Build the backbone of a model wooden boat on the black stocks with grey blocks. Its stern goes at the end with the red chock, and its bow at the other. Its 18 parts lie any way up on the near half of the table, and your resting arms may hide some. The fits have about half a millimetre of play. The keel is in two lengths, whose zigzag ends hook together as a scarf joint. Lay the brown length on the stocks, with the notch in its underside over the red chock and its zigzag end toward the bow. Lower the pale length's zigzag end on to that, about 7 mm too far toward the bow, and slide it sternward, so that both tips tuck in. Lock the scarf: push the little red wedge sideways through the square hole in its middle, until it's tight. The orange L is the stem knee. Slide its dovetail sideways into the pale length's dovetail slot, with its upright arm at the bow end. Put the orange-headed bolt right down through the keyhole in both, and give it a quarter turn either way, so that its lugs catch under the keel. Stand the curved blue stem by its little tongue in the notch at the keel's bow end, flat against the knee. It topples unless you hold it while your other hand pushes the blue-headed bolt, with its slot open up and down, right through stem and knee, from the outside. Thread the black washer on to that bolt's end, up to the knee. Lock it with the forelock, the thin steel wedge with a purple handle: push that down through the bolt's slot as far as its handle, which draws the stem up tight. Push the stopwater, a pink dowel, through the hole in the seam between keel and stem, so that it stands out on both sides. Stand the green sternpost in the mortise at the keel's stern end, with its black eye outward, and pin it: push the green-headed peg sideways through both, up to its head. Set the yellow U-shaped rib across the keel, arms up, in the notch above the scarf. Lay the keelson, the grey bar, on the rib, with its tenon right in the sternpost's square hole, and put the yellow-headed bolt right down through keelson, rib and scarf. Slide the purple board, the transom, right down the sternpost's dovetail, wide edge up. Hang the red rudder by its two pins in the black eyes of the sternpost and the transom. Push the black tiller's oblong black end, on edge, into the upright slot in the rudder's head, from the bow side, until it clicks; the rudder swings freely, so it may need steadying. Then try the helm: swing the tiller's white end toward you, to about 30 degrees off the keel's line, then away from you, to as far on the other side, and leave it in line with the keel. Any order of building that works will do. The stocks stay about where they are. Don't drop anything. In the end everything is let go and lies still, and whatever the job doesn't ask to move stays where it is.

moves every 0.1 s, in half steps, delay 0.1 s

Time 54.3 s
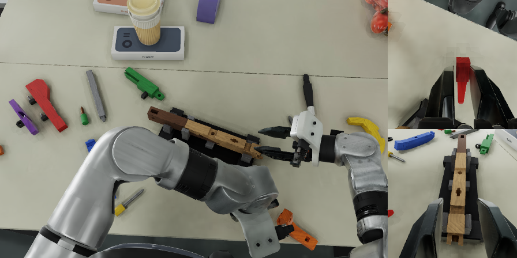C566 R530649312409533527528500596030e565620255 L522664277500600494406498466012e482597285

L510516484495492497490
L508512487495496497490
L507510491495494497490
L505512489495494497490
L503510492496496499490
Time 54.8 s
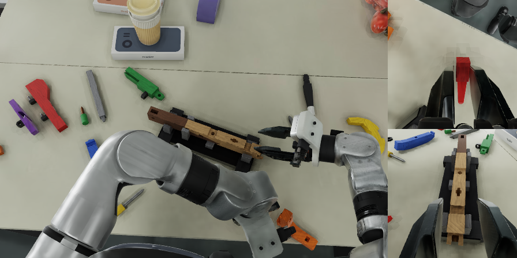C566 R530649312409533527528500596030e565620255 L523667276502600493407499462012e483599284

L503506492
L501504492
L501502490
L501502490
L501502490
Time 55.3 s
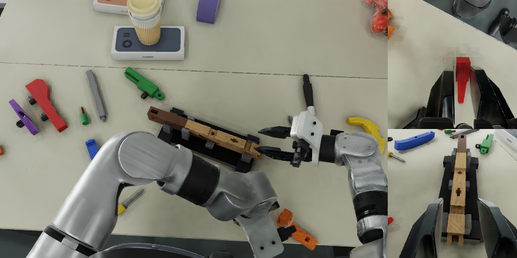C566 R530649312409533527528500596030e565620255 L524667276502600493408500461012e483600284

L501502492
L499500494
L499500496
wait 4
L500504500
L500508500
L500510500
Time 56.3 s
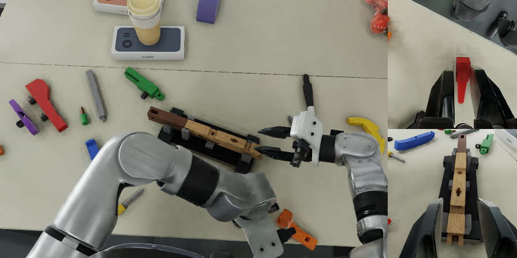C566 R530649312409533527528500596030e565620255 L524668274502600491408499461012e483600284

L500512500
L498512502
L498512502
L501510504
L501510504
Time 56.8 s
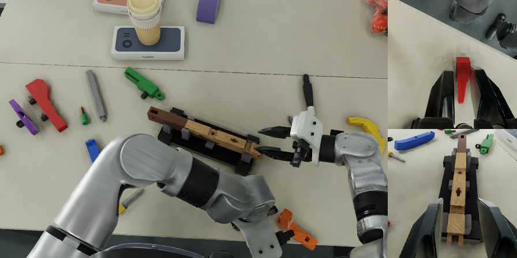C566 R530649312409533527528500596030e565620255 L523670273502599490408498461012e483602284

L501508506
L501504506
L501504506
L501502504
L501502506
L501502504
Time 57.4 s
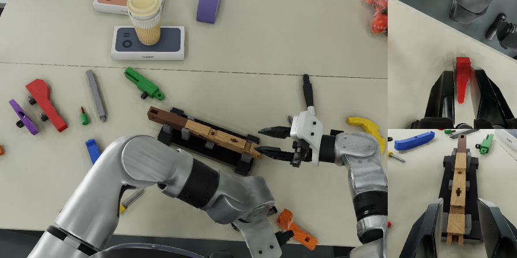C566 R530649312409533527528500596030e565620255 L523671274502599490408498461012e483602284

hold
hold
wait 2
L500500500500498500514
L500500500500498500511
L500500500500500500509
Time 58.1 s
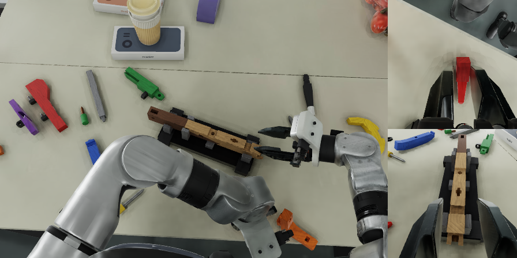C566 R530649312409533527528500596030e565620255 L523671274502600491408499461022e483602284

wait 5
L500486500
L500472500
L500458498
L499452496
L494456499493492493500
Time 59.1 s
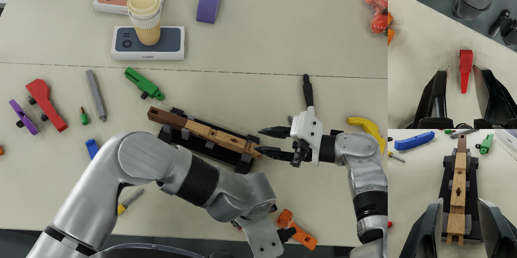C566 R530649312409533527528500596030e565620255 L524666275503600493408500462022e481599285

L492462501488486488500
L483468510485478480500
L480472513482476474500
R499498496498504498500 L470472520482472470500
R499494494498510498500 L467474521482472470500
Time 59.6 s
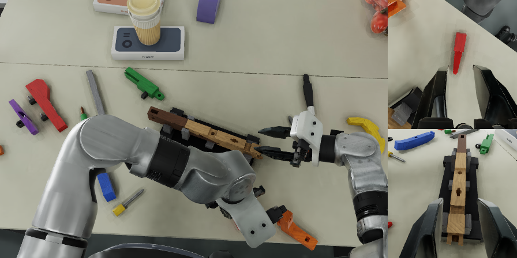C566 R530649311410533527528500596030e566620253 L518659280518597485417508445022e468597288

R495486480495518497500 L467474523481474468500
R492476473496522499500 L465476525481476468500
R488466457496528499500 L465476527481474466500
R481462448496532499500 L465476527483474466500
R479464432494536497500 L466476529483474466500
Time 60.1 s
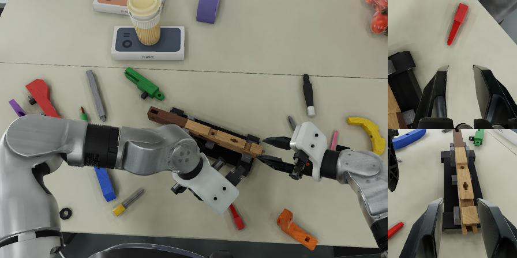C566 R531647304419541541546502589030e572612242 L508656287543588480435515426022e447600288

R474468427495538497500 L466476531483476466500
R477474453498526500500 L483480521489486475500
R476482457502526502500 L481478525491484477500
R483496452500532500500 L474478528488480473500
R487504453498524498500 L475482526489482479500e464518475
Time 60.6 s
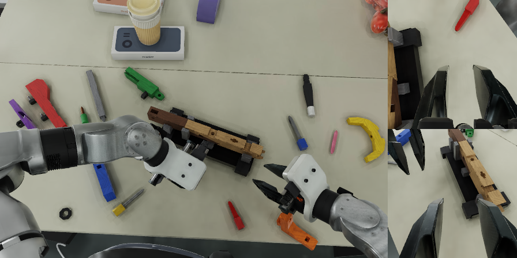C566 R530646289434549557567503574030e575597230 L500654293561577481451517414022e434603282

R480502460502524502500 L479480525489484477500e470518476
R486522456500530500500 L476478528489482475500
R488532445494526497500 L474480530491482479500
R487538449495526497500 L472478530491482477500
R491552447495528495500 L470478530489480475500
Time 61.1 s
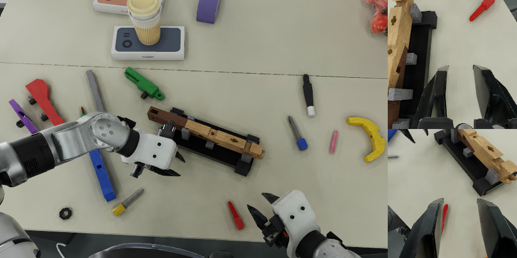C566 R527649281448549570581501559030e574592227 L494653298574566484466516407022e428606276

R491552451493522495500 L470480528489482477500
R492556455491518493500 L468478533489480475500
R490560459491518493500 L463476537486476472500
R491548465491512495500 L470480530491480479500
R494538473491508493500 L472478532493482479500
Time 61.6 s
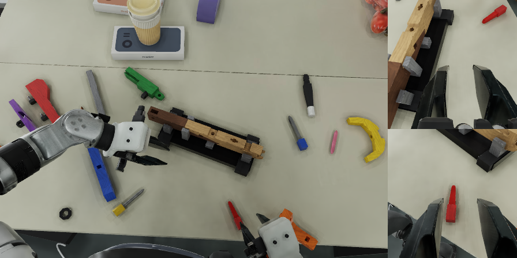C566 R525659275461552576590501545030e574604220 L486652305585552493485510402022e425608273

R497528480493504495500 L472478528491484479500
R494526483494506499500 L470482530489480479500
R494522485494504499500 L475480526491484481500
R494518487494502499500 L481482521494488483500
R494514487494502499500 L482484519496490486500
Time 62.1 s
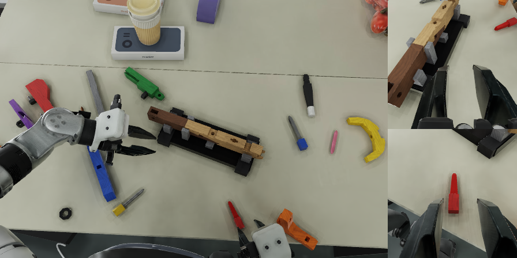C566 R525663274466554577591499541030e572609217 L481650310591542499497505400022e424611272

R494512487 L484486516496490488500
R494510487 L486486514496490488500
R494508487 L488486514496492488500
R494506485 L489488512497494490500
R494506485 L491488509499494492500
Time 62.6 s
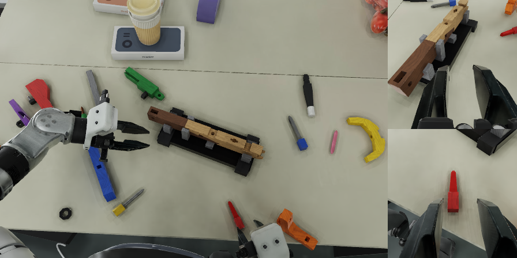C566 R525664274467554577592499540030e572611217 L478649312593536504503502400022e424612271

R494504487 L491490507499496494500
R494504487 L495490505499498494500
R494504489 L497490505
R495502493 L498492502
R497500496 L498492502
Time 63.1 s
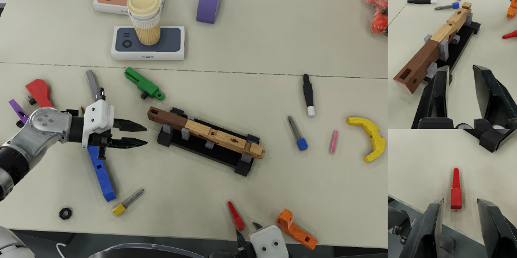C566 R524665273466555576591500541030e572611217 L477649313594535505505501400022e424613271

L498492502
L500494500
hold
hold
hold
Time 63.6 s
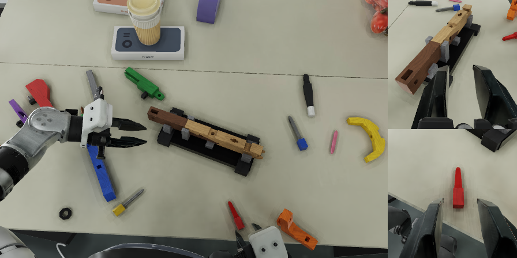C566 R524665272466555576591500541030e572611217 L477648313594534505505501400022e424613271

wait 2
R497510505
R495522509498502500500
R497520508
R499522506
R499520506
R497522508
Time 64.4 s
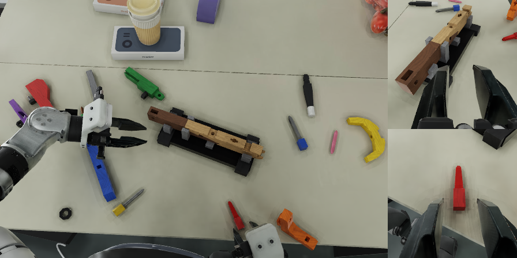C566 R523668274467556576592500540030e571615216 L477648313594534505505501400022e424613271

R497516506
R497514506
R497514506
R497516506
R499514506
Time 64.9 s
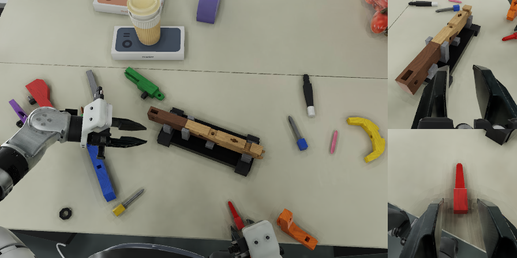C566 R522671276467556576592501540030e570618217 L477648313594534505505501400022e424613271

R499510504
R499504504
hold
R500502500500500498475
R500502500500500500475
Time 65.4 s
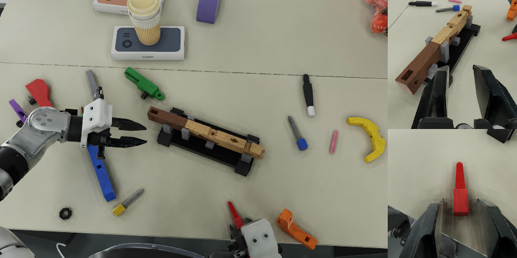C566 R522672276466556576592501540018e569620217 L477648313594534505505501400022e424613271

R500502500500500498487
R500502500500500500494
R500502500500500500494
R500502500500500500494
hold
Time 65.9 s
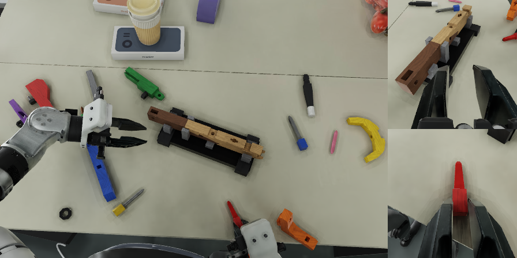C566 R522672276467556576592501540012e569619217 L477648313594534505505501400022e424613271

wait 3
R502488498
R501476496
R498456500501506504490
R493442511503514510490
R489428534504522516490
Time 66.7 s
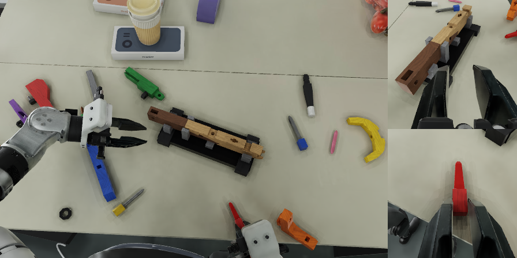C566 R522667276469556577593500538012e570619219 L477648313594534505505501400022e424613271

R483422551501526520490
R475424566497530525490
R469432567492532527490
R464452561487534526490
R461468554485536524490
